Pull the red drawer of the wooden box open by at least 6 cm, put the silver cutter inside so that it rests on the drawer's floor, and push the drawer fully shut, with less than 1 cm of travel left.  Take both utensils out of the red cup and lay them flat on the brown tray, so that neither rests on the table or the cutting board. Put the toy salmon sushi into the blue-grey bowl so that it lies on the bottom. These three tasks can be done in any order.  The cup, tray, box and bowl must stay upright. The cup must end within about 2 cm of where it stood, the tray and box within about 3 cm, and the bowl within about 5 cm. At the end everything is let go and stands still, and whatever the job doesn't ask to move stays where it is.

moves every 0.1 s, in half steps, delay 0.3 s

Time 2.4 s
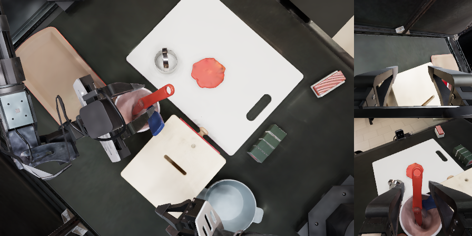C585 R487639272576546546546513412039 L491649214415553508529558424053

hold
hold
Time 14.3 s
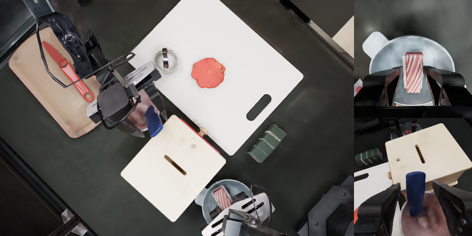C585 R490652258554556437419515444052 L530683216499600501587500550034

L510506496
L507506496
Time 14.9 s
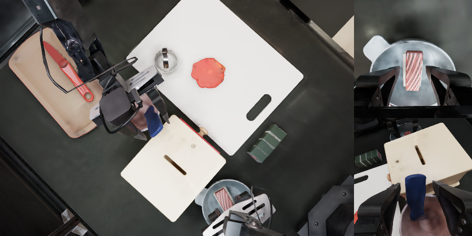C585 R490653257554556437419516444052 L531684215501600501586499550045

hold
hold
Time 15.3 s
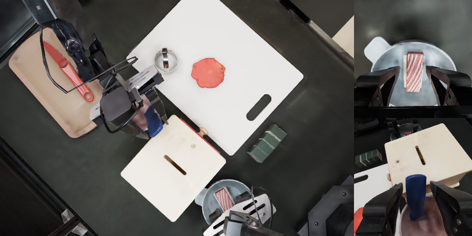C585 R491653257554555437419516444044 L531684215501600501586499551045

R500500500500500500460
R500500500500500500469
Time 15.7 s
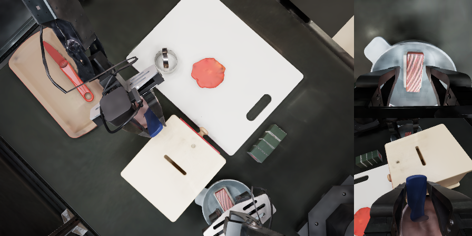C585 R491653257554555437419516444032 L531684215501600501586499551045

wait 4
R500480500500498497490 L499470501
R500462500499496493490 L500440500
R499430499497494491490 L494400514494508503500
R496408493496494490490 L488374528490514504500
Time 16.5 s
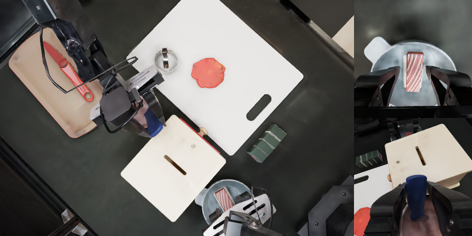C585 R491653258555555437419517444032 L531683215501600501586498551045

R492396489496494496490 L485380565474532505500
R492398491496494501490 L482398590462546507500
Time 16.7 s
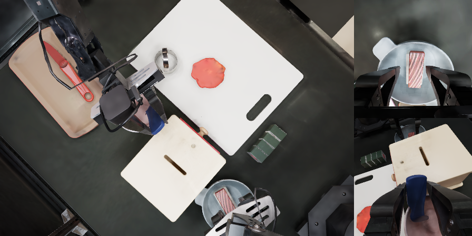C585 R492649259558554439421521442032 L532676215502600500586498550045

R492398491494498508490 L479410610453556509500
R490398490494500511490 L477416611449558508500
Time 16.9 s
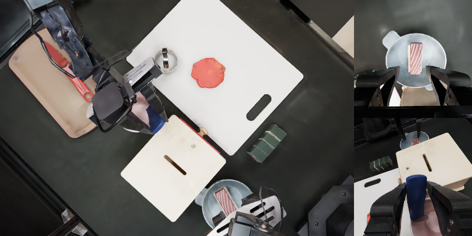C585 R492640259561552441423524441032 L531666218502600494590501545045

R476404493493506518490 L477426609449556508500
R467412498493510521490 L479434607452556508500
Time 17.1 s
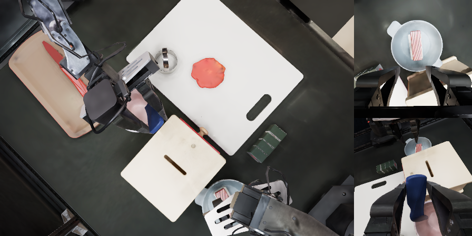C585 R492634259562553442423525441032 L530660225499599484594506533045

R428456512494512531490 L479464599452556508500
R389500521498514538490 L479488593452558508500
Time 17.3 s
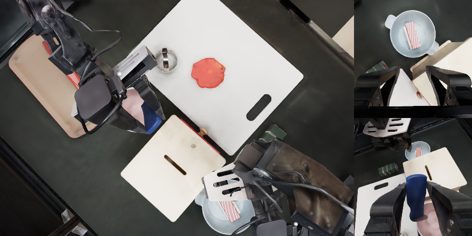C585 R491626259560555442422523442032 L529653233494595470598511514045

R367542527507516541490 L481526583450558509500
R357570528514518543490 L483552575450558509500
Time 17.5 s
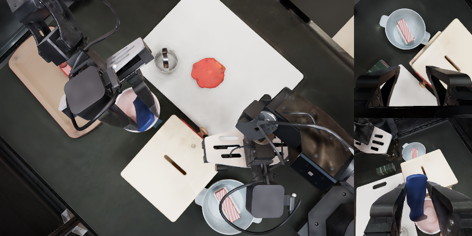C585 R488621260554559440419518444032 L528649241487590458599513495045

R368592528522516543490 L485582568453558509500
R381604527528514543490 L484600563453558509500
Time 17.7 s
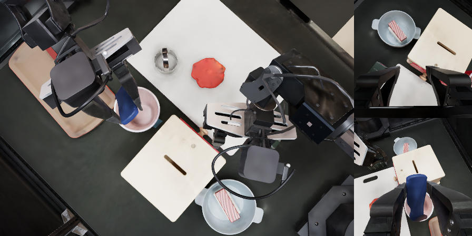C585 R476622263542566438415506448032 L526650249475580446595511472045

R394618525533512546490 L487588549462548507500
R404630524539508546490 L492568538469540505500
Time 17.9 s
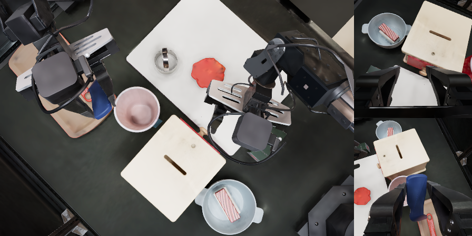C585 R465629266531575441413498452032 L524657254464572440589507455045

R406638524543506547490 L495532521483524503500
R406638524546504547490 L497510511491512503500
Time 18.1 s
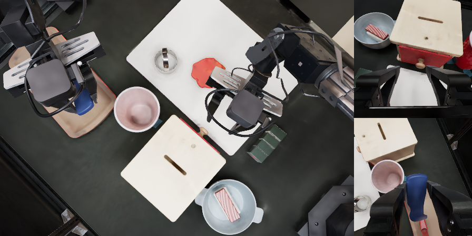C585 R456637269518583447412490454032 L523666258454563438581502442045

R409636524545502546490 L498496507497506503500
R413634526545500546490 L498494507
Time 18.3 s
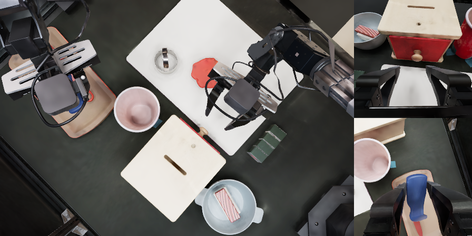C585 R449648271506590458413484454032 L522671260449559438577499436045

R438618519532500533490 L498494507
R459604512520500520490 L500494506
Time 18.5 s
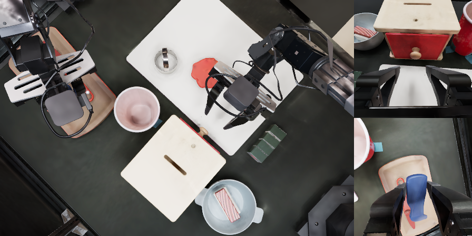C585 R442659272493595471415479451032 L522671260448558437576498435045

R477576505508500509490 L500494506
R484556504504502504490 L501496504
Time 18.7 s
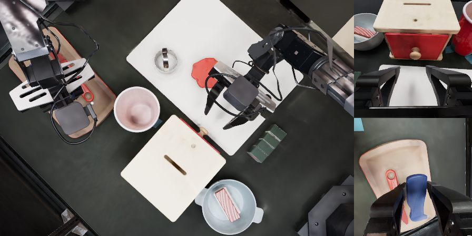C585 R437670274482597482418475448032 L522671260448558438576498435045

R489534503 L500496503
R491522506
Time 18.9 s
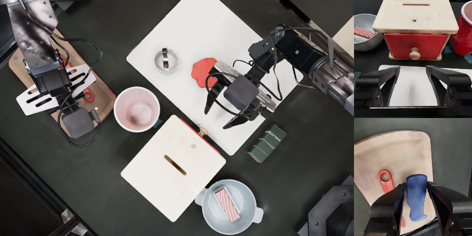C585 R435676274479596484419473447032 L522671261447558438575498434045

R491514506
R493512504
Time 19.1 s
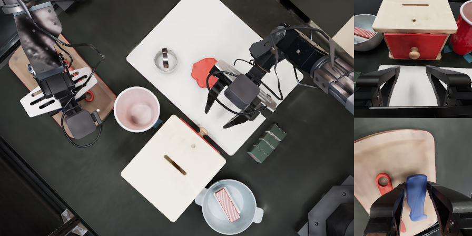C585 R435678274478596484419473448032 L522671261446557438575498434045

R493512504
R493512504
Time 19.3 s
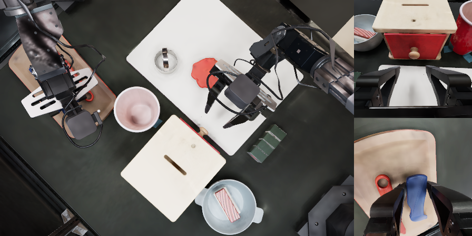C585 R435679274478596484419473448032 L522671261446557438575498434045

R493508504
R496504504
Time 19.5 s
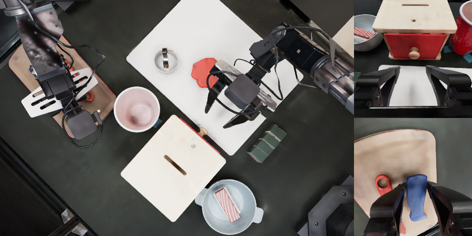C585 R435679274478596485419473448032 L522670261446557438575498434045

hold
hold
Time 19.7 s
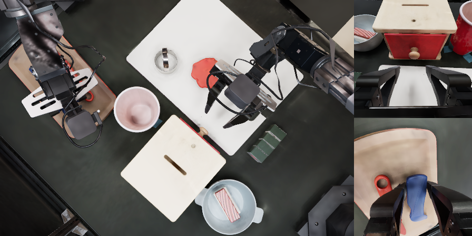C585 R434680274478596485419473448032 L522670261446557438575498434045

hold
R499502501501500499514 L489506489
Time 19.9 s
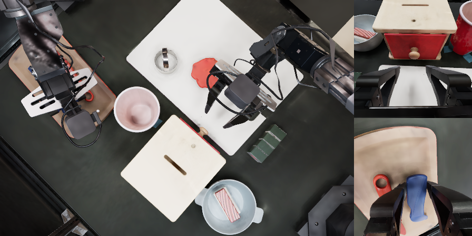C585 R434680275477596485419473448032 L522670261446557438575498434045

R500500500501500499514 L475512477
R503476500500500500512 L465520464
R507452502 L458524454
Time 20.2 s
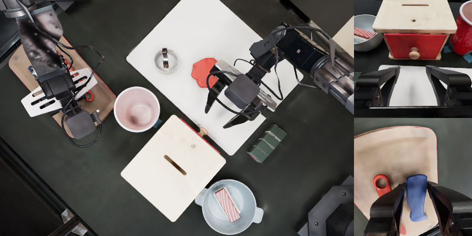C585 R434680275477596485419473448033 L522671261446557438574498433045

R545432512500508494488 L465522459
R587422521497514489488 L475516466
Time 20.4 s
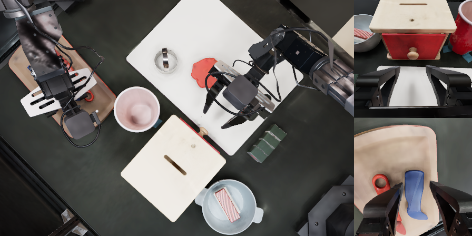C585 R433681275477596487418474448044 L520672259445557439574498432045

R624432533499518484492 L486510480
R638440539499520482500 L495506486
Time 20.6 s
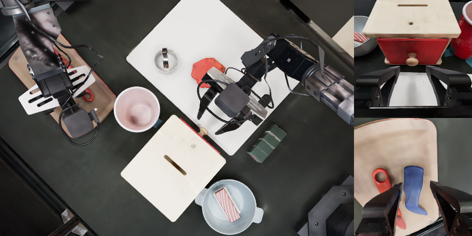C585 R433678277477597489418475449042 L517673257446557439574498433045

R638448541500522483500 L497504491
R638450544500522483500 L497504491
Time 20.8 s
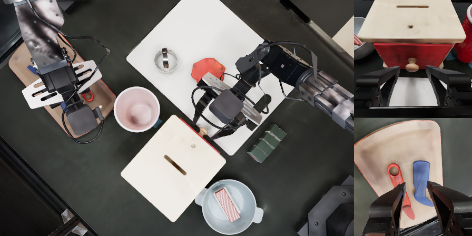C585 R443672281480598492413479455033 L515674254446557439574498433045

R639450546500522480500 L497504491
R641448544500522480500 L497504491
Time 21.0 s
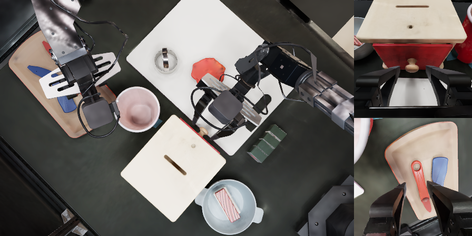C585 R455668285484599495409483462033 L515674254445557439574498432045

R638450544500522480500 L497504491500496500490
R641450547500522480500 L499502496500498500490
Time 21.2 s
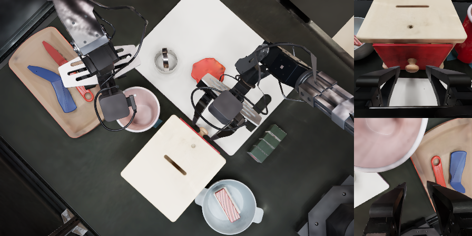C585 R466666290488599497406488469033 L515675254446557439574498433045

R615460538502516484500 L500502497500498500460
R590470529502510487500 L501502499500500500463
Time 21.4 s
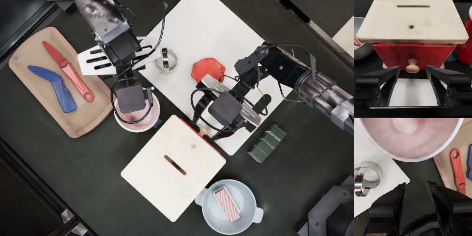C585 R474663293492600498403492475033 L515675254446557439574499433043

R552480513500504492500 L500502500500500500476
R528486503 L501502499500500500476
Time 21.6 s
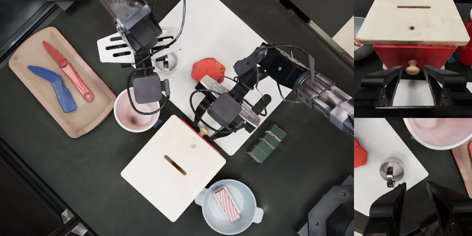C585 R485660297497600499402497483033 L515675253446557438575499434030

R516490499 L501502499500500500476
R514490497
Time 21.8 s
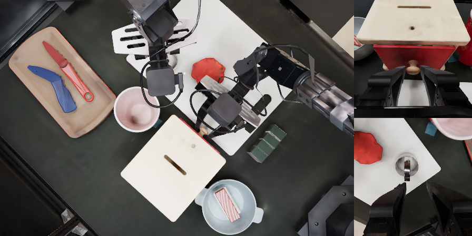C585 R491658300499600500401499486033 L515675253446557438575499434024

R508494500
R506496500
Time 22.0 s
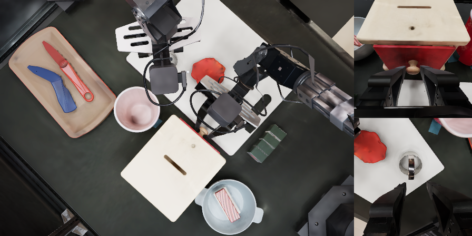C585 R493657300500600500401500486033 L515675253446557438575499434024

R503496500
hold
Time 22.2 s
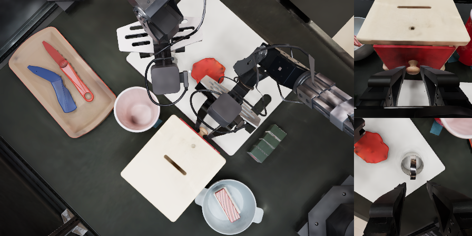C585 R494657300501600500401501486033 L515675253446557438575499434024

hold
hold
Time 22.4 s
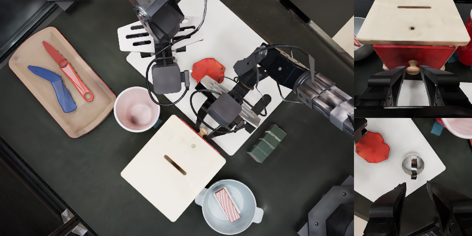C585 R494657300501600500401501486033 L515675253446557438575499433024

hold
R500518500500506500500 L511500514
R499538499500510500500 L524500527
R497558500500512500500 L545500549
R493572504501510501500 L560500567
R491560506501506501500 L567498577
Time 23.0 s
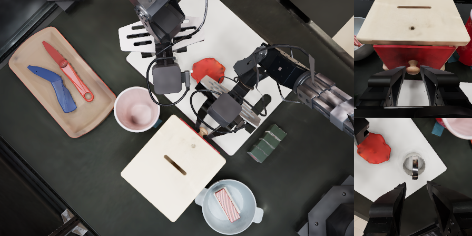C585 R495658299502600499401502488033 L515675254446557438575499434024

R489544506 L568498579
R489526506 L556498563
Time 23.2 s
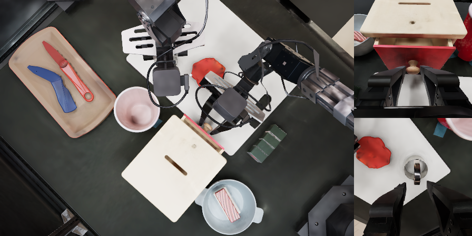C585 R495663299503600498400502491033 L520675259446557438575499434024

R490516504 L545498551
R489512506503502503490 L524498530
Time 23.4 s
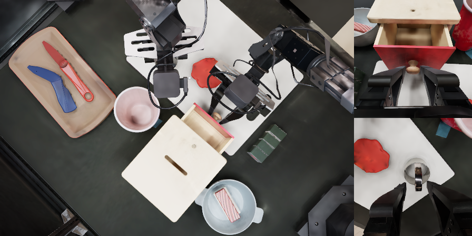C585 R496667299503600498400503492033 L525675265446557438575499434024

R489510506503500503489 L512498519
R490510504503500503494 L506498511
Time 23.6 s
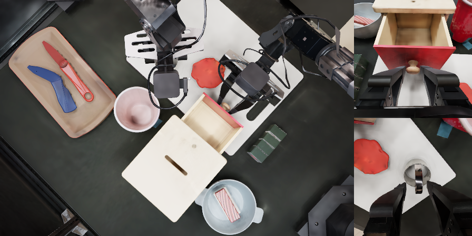C585 R496668299503600498400503492033 L529675269446557438575499434024

R489510506 L506498509
R491508503 L504498510
